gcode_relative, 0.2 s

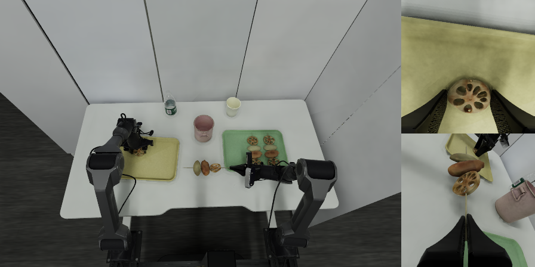R 293 -135 66, 31 86 -39, 80 -2 60, 1. L 407 300 15, -3 0 -100, 3 -100 0, 56. Camera -96 30 1034, 50 -2 -86, -2 -100 2

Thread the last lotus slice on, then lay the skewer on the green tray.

T1 G91 G1 X0.0 Y0.0 Z0.0 A0.0 B0.0 C0.0 S0.0
T2 G91 G1 X0.0 Y0.0 Z0.0 A0.0 B0.0 C0.0 S50.8
